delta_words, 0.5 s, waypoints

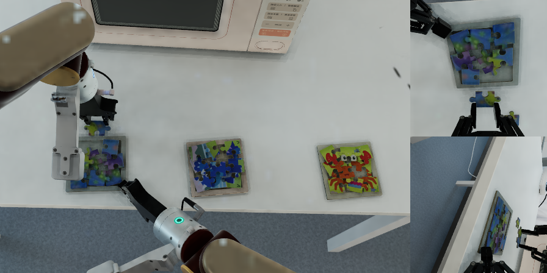R -82 878 237, -58 58 58, -36 -82 45, 0. L -136 849 357, 6 100 4, -100 6 4, 28. Camera 892, 7 93 36, 100 -8 0

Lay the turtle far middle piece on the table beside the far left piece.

R right 1 down 2 near 1 tipaway 0 L left 6 down 19 away 78 tipaway 5 ccw 4 tipleft 2 close 6
